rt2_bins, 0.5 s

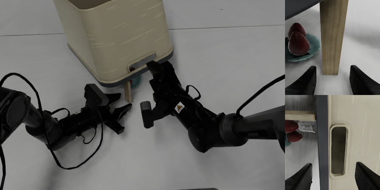R 399 -38 153, 87 44 -22, 20 11 97, 52. L 389 49 28, 58 -74 -35, -78 -62 2, 44. Camera 12 6 689, 52 -2 -86, -4 -100 0

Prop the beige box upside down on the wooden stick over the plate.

0 97 113 151 114 158 136 25 100 161 140 145 144 127 73
